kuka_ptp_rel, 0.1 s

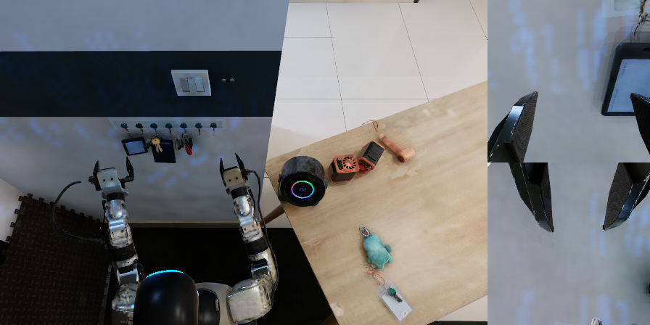R joints -28 -14 1 -8 11 21 -1, 421 -136 205, 98 16 8, -14 98 -12, 43. L joints -40 19 12 -5 -2 35 -2, 447 216 228, 100 9 5, 9 -99 -12, 80. Camera -56 -124 1121, 45 -5 -89, -13 -99 -1

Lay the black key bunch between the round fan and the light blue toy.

R: PTP_REL {A1 -0.15, A2 2.48, A3 1.69, A4 1.45, A5 -0.59, A6 -1.84, A7 -0.77}
R: GRIP(42.8)
